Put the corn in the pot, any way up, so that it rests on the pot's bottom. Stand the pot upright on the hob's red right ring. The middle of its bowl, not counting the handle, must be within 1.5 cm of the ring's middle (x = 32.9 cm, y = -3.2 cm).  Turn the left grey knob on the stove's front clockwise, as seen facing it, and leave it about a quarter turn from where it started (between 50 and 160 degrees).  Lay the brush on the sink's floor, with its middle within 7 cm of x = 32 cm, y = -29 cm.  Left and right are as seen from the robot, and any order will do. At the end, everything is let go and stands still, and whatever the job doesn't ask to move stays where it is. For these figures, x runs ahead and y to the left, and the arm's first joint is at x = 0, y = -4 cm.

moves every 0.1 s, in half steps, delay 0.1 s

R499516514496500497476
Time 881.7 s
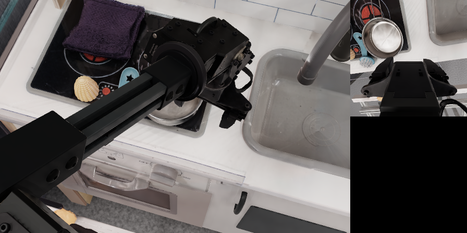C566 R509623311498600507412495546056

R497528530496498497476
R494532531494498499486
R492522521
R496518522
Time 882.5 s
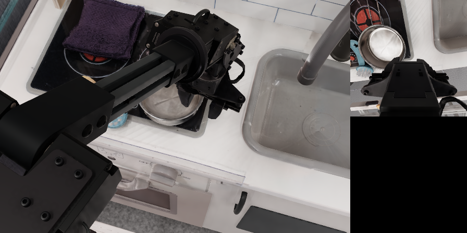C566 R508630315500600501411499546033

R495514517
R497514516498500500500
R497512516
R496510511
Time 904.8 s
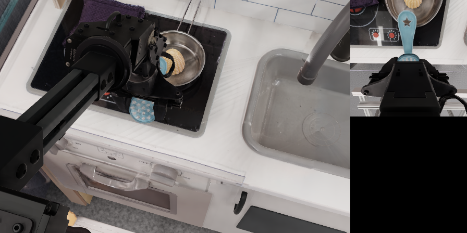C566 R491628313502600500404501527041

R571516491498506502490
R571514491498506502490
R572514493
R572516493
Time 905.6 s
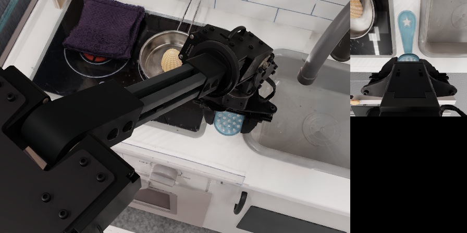C566 R519632310502600500404502528041

R571518491
R569516490
R569518490
R569518490
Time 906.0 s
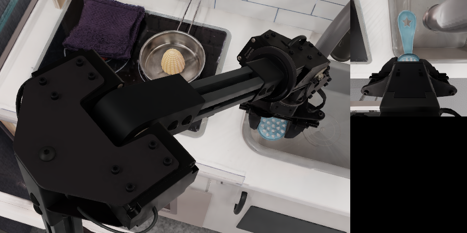C566 R534633309503600501404503529041

R569520490
R567522492
R542536506
R515550519
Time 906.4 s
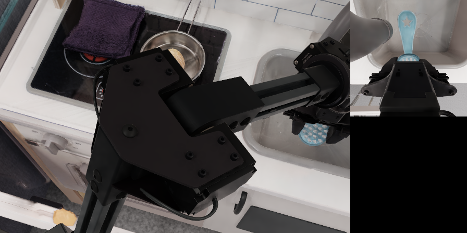C566 R548636308503600501405502530041

R494564521
R488564520
R483550515
R484544511
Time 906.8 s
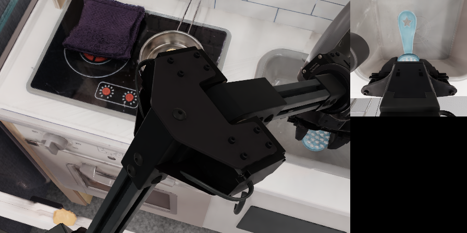C566 R550645310503600501404503530041

R488542508
R487542504
R485536503
R485532503
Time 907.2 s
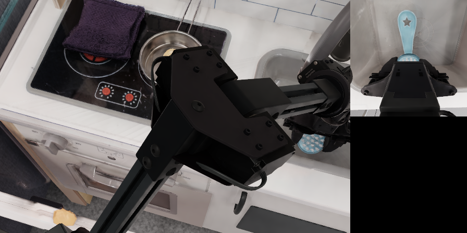C566 R550651310504600501404503529041

R487524506
R487524504
R487524506
R487526506
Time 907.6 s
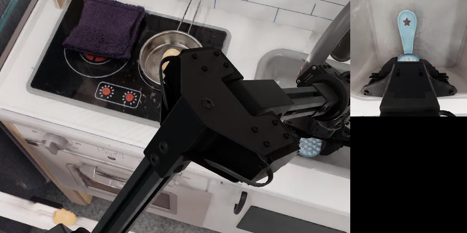C566 R550654310504600500404503529041

R487524506
R487518506499500504516
R487514506499500504516
R489510506499500504512
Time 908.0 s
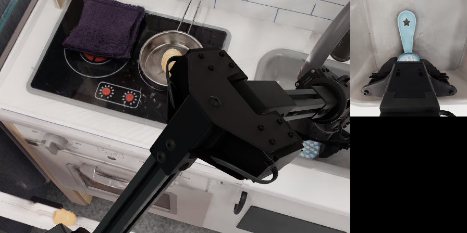C566 R550656310503600500404503529049

R487510506
R487510506
R487510506
R491506504
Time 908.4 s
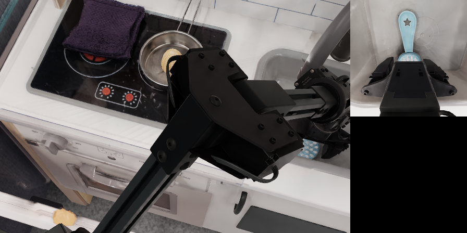C566 R550657310503600500404503529056

R493504503
R496502501
hold
hold
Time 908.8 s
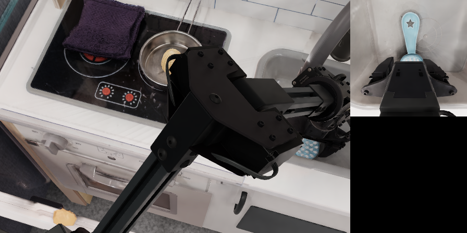C566 R549657311502600500404502529056

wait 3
R500472498
R499442496
R501426494
R505414495
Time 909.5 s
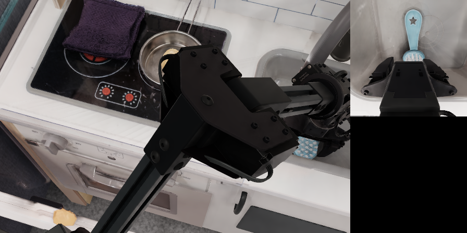C566 R548653310500600499404500529056

R499434496516508493500
R494452499528514489500
R488462498533516488500
R491460492531518485500
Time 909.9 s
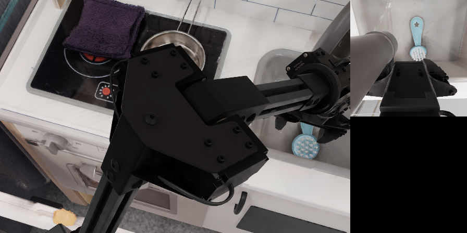C566 R544642312503599511406499534056

R487458492531520485500
R485460495530520483500
R477464494528522483500
R468468496528522483500
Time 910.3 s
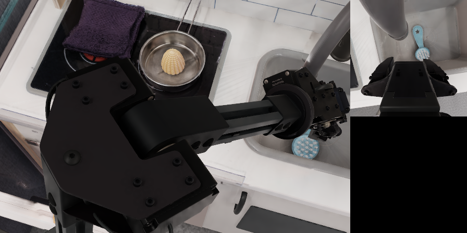C566 R540636312515594532412498548056

R458472498526522482500
R447474498522522480500
R439478499518518479500
R435482500516514481500
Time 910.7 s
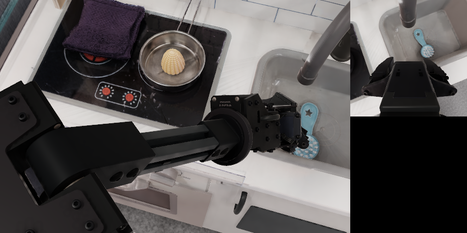C566 R532632312533584543423497564056

R433486498512512480500
R431488498508506479500
R431488498504498478500
R429488497506496481500
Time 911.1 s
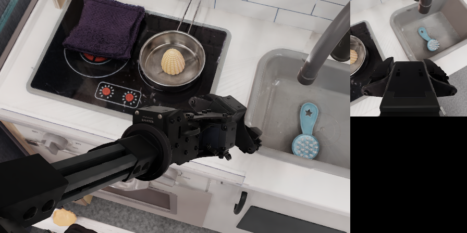C566 R519630311548576544429504570056

R429490497503492484500
R427488497501486484500
R427490497501480484500
R427490497501478486500
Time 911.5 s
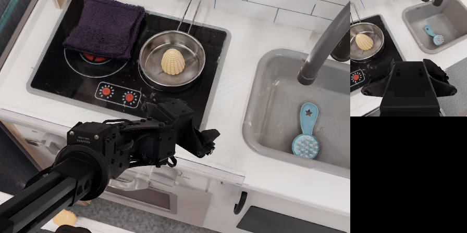C566 R506629309554570547428510569056

R427490497500474488500
R425490496498468487500
R427492497498468489500
R425492496498466491500
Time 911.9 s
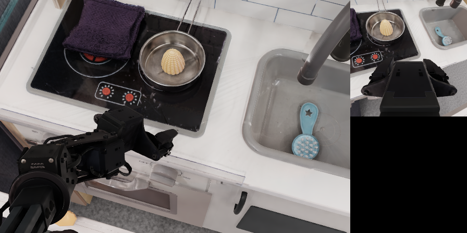C566 R491628308552567554420517557056

R424492494496464491500
R424494494494464491500
R425496496490466488500
R425496496488470486500
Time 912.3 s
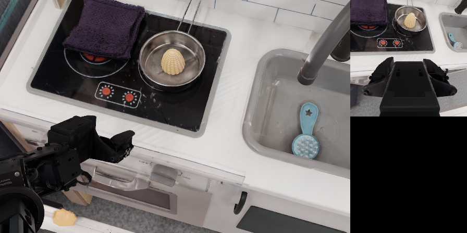C566 R478628305544566560411525538056

R425502498486474479500
R423510500482478474500
R427520501481486470500
R433526502481492468500
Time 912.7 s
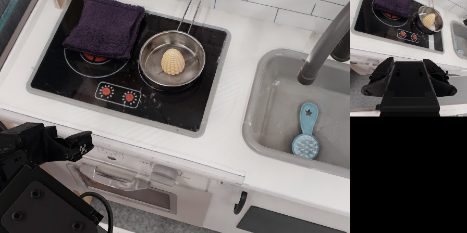C566 R466629304545567559411539524056

R442538506482498464500
R448546507484502465500
R458554508486508467500
R464560510487510469500
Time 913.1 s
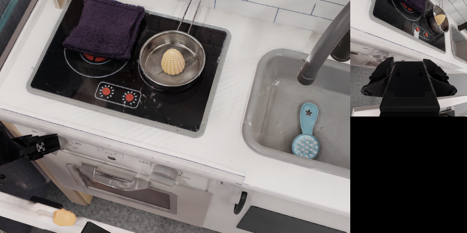C566 R455636305560561552422561518056

R469562513489510472500
R473564513491510474500
R473564513493508480500
R477558512495506485500
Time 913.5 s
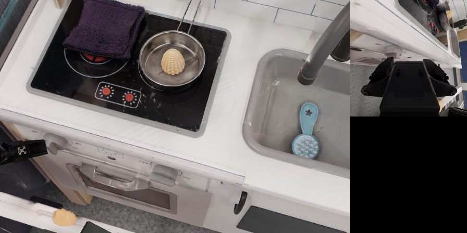C566 R448650307576551541439577519056

R484540509496504491500
R504524513
R519516516
R518510513
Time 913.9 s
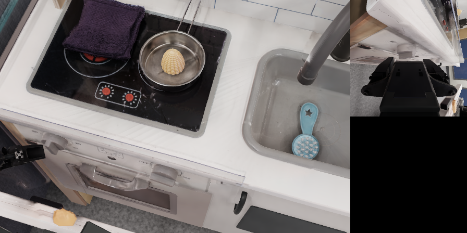C566 R447657308579547539444581518056

R520508514
R520508512
R518510511
R516508511
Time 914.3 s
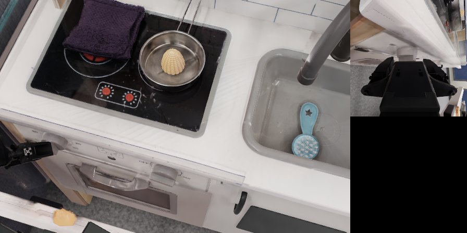C566 R449659309579547539444581517056

R516508511
R516508511
R514508511
R509504508
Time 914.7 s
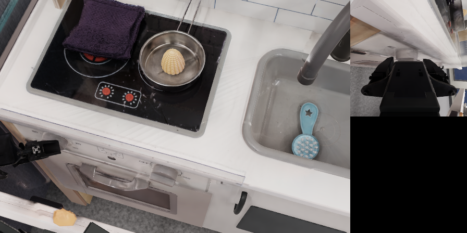C566 R451660310579547539444581517056

R507502507
R503502507
R503502507
R503502507
R503500505
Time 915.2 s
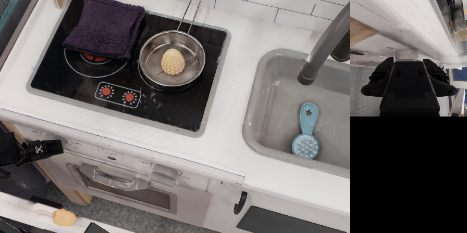C566 R452661311579547539444581517056

R501500504
hold
hold
hold
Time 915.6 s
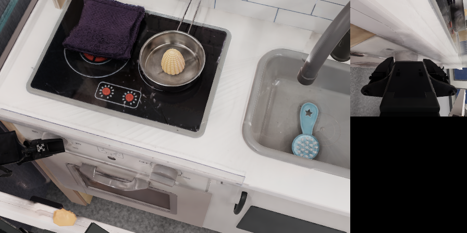C566 R453661311579547539444581518056

hold
R500500500500500500478
R500500500500500500478
R500500500500500500487
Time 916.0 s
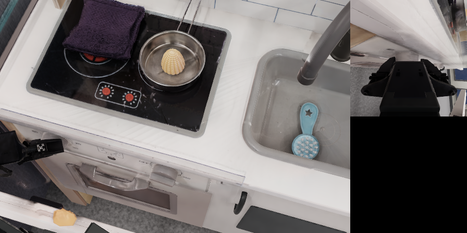C566 R452661311579548539443580517044

R502498498500502498493
R502498500500502498493
R500498500500500498493
R500500500505500515490
R498500500509502530490
R500500500511502539490
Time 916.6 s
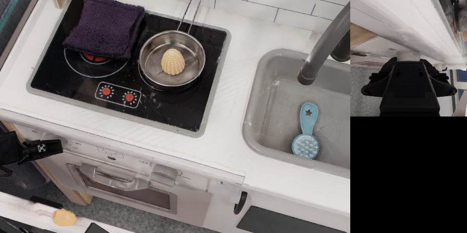C566 R452661311576552540438577518041

R498500500511502541490
R498500500511502541490
R498500500511502539490
R496498501511502541490
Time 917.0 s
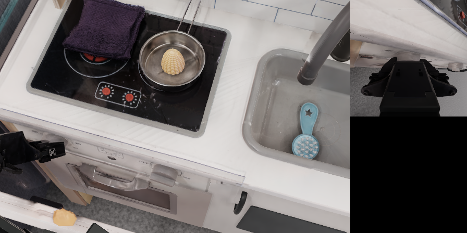C566 R451662312560567545420556523041

R496500499509502540490
R496500499509502540490
R496498499509502540490
R496500499509500540490
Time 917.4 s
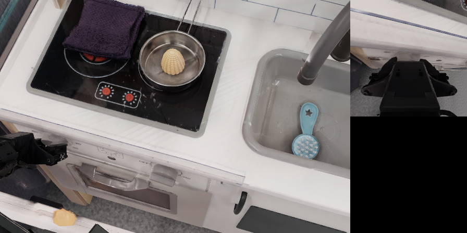C566 R451661312540576551409531526041

R496500499509500540490
R496498499509500540490
R496498499507500538490
R496498499507500538490
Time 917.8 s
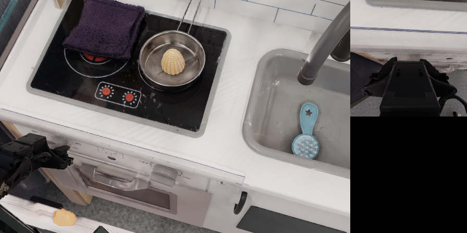C566 R451661312520580556404504528041

R496498499509500538490
R496500499509500538490
R498500500510502536490
R498500500510502536490
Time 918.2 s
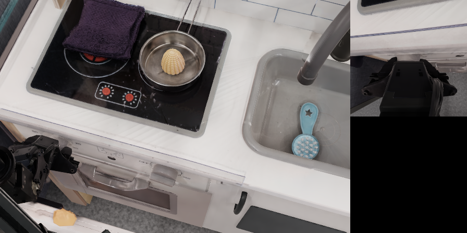C566 R450661312495579562407473527041

R496500499509500538490
R496500497504500523490
R500502498501502506490
hold
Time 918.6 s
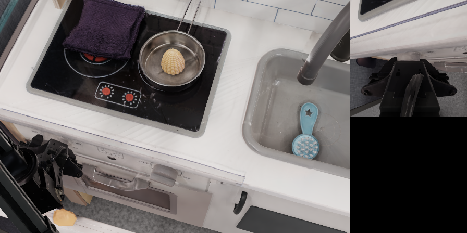C566 R450661312481573566414455525041

hold
R496498501
R496498499
R496498501
hold
R498500502500500502516
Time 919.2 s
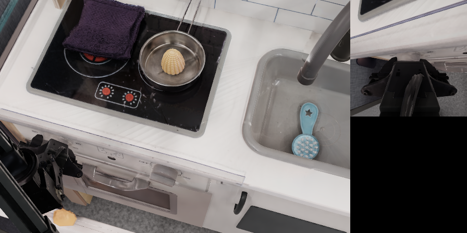C566 R450661312481573566414455525041

R500500500500500502516
R500500500500498498512
hold
hold
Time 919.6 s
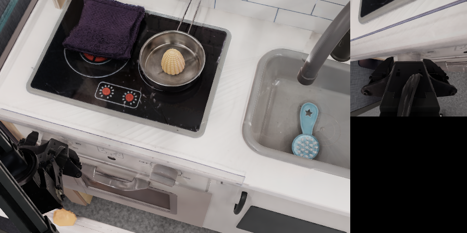C566 R450660312480572566416453527056

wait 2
R501486482
R503470464
R492456466497498493500
R480450478496498487500
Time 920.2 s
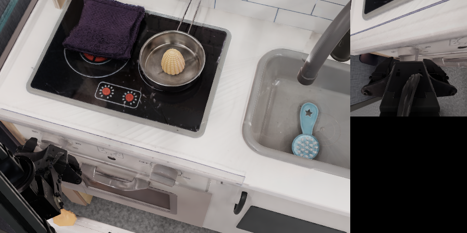C566 R450657308482574565415455528056

R465444492499496486500
R463444493497496485500
R456444498498496487500
R451442503500496490500
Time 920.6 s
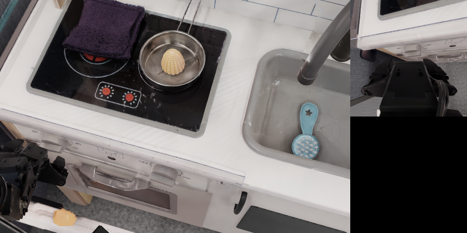C566 R448648305495578562409471530056

R465464502
R480486500501498506500
R492498499
R494498499
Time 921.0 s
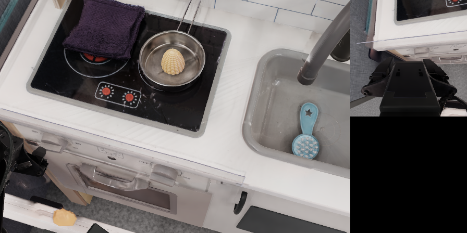C566 R444643306498578562408475529056

R494500499
R492498499
R496500499
R496498499
hold
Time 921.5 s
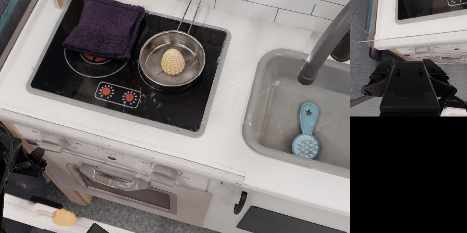C566 R443643306497579562408474528056

hold
hold
hold
hold
hold
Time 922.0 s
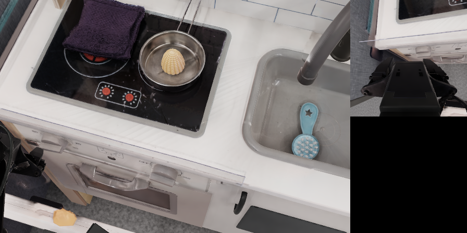C566 R443643306497578562408474528056

hold
hold
hold
hold
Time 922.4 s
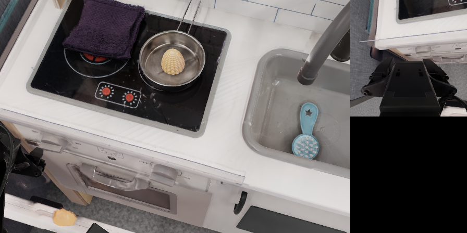C566 R443643306497578562408474528056

hold
hold
hold
hold
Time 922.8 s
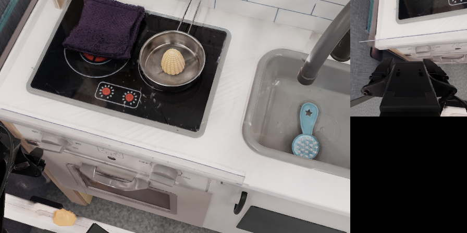C566 R443642306497578562408474528056

done
